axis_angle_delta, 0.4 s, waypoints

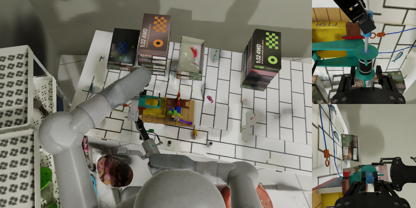R 467 143 121, 89 46 5, -2 -8 100, 13. L 557 136 149, 19 7 -98, 7 99 9, 41. Camera 68 54 1236, 38 -1 -93, 2 -100 2

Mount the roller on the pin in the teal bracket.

right position: 0.6 -0.1 0.0; rotation: 0.15 0.52 -0.84 0.2; gripper: 0.0
left position: 0.1 0.2 2.5; rotation: -0.12 -0.99 0.03 2.2; gripper: 4.2
